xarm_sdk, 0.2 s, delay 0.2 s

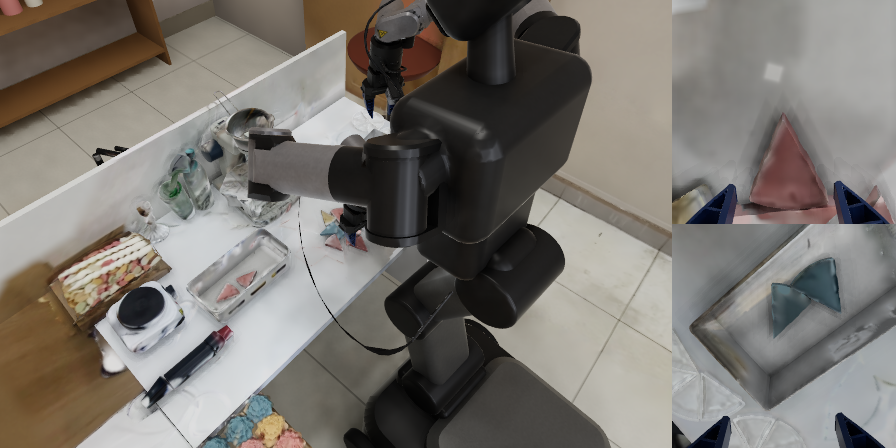R 443 -269 164, 0 0 -100, 43 90 0, 50. L 221 41 36, 0 0 -100, 4 100 0, 46. Camera -276 610 1011, 45 -44 -77, -70 -72 0
right.set_servo_cartesian([442.9, -269.4, 164.5, 179.9, -0.3, 154.5])
right.set_gripper_position(418)
left.set_servo_cartesian([221.3, 40.5, 36.4, -179.8, -0.1, 178.0])
left.set_gripper_position(383)

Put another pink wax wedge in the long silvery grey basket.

right.set_servo_cartesian([443.2, -269.3, 164.4, 179.9, -0.3, 154.5])
right.set_gripper_position(413)
left.set_servo_cartesian([219.9, 40.6, 16.5, -179.8, -0.2, 178.0])
left.set_gripper_position(375)
